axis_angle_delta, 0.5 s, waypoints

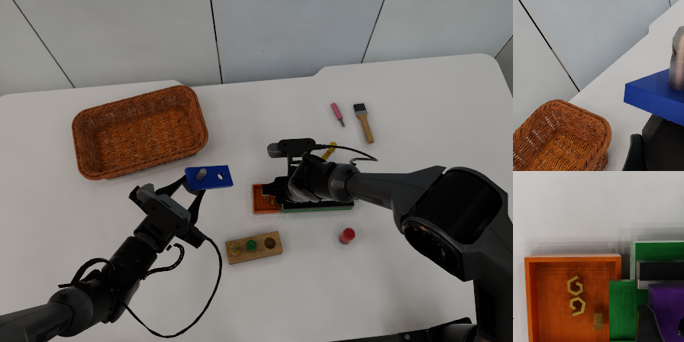R 343 -88 44, 20 -2 -98, -9 -100 1, 40. L 327 118 191, 77 -56 -32, -64 -70 -31, 34. Camera 76 34 846, 38 -6 -92, -14 -99 0

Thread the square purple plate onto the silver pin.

right position: 0.3 2.1 8.4; rotation: 0.65 -0.33 0.68 6.7; gripper: 0.0
left position: 0.0 0.0 0.0; gripper: 0.0
